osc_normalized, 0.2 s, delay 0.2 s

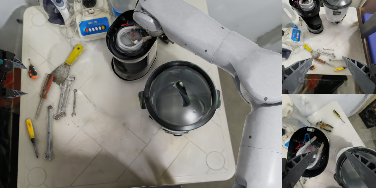R 552 -71 295, 21 -11 -97, -51 -86 -2, 82. L 414 355 298, 4 -46 -88, -100 -7 -1, 82. Camera 95 10 1150, 29 -2 -96, -6 -100 0

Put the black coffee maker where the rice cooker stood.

[-0.004, -0.004, 0.002, 0.001, -0.001, 0.003, -1.00, -0.001, -0.001, 0.001, 0.000, 0.000, 0.000, -1.00]
